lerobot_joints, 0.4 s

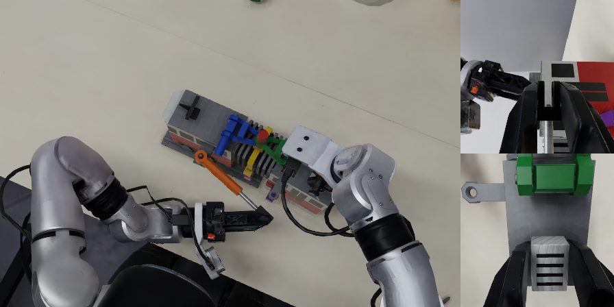R joints -107 -58 91 4 47 47 60, 319 -101 146, 4 27 -96, 99 -12 1, 30. L joints -75 49 -120 -37 17 40 45, 217 -51 125, 42 -91 -1, 0 1 -100, 17. Camera 105 -42 946, 23 10 -97, 40 -92 0
{"right_j1.pos": -107.1, "right_j2.pos": -58.4, "right_j3.pos": 90.6, "right_j4.pos": 3.7, "right_j5.pos": 47.1, "right_j6.pos": 47.2, "right_j7.pos": 60.1, "right_grip.pos": 36, "left_j1.pos": -75.1, "left_j2.pos": 48.5, "left_j3.pos": -120.2, "left_j4.pos": -36.6, "left_j5.pos": 17.4, "left_j6.pos": 39.6, "left_j7.pos": 45.2, "left_grip.pos": 21}

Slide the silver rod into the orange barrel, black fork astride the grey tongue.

{"right_j1.pos": -107.1, "right_j2.pos": -58.4, "right_j3.pos": 90.6, "right_j4.pos": 3.7, "right_j5.pos": 47.1, "right_j6.pos": 47.2, "right_j7.pos": 60.1, "right_grip.pos": 35, "left_j1.pos": -75.8, "left_j2.pos": 49.9, "left_j3.pos": -120.6, "left_j4.pos": -35.8, "left_j5.pos": 17.5, "left_j6.pos": 37.3, "left_j7.pos": 45.8, "left_grip.pos": 0}
